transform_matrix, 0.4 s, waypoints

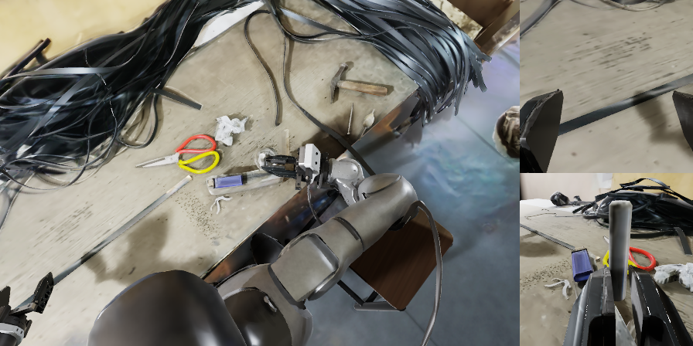R 196 -231 90, 73 69 1, 69 -73 -1, 12. L 290 276 116, 71 -33 -62, -36 -93 9, 80. Camera 49 -93 711, 22 -18 -96, -63 -77 0
right matrix: 0.004 0.687 0.726 0.196 -0.017 -0.726 0.687 -0.231 1.000 -0.015 0.008 0.090; gripper: 0.012
left matrix: 0.604 -0.362 0.711 0.290 -0.163 -0.928 -0.335 0.276 0.781 0.086 -0.619 0.116; gripper: 0.080

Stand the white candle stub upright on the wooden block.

right matrix: -0.032 0.661 0.750 0.186 -0.040 -0.751 0.659 -0.224 0.999 -0.009 0.050 0.084; gripper: 0.000
left matrix: 0.603 -0.362 0.711 0.290 -0.163 -0.928 -0.335 0.276 0.781 0.087 -0.619 0.116
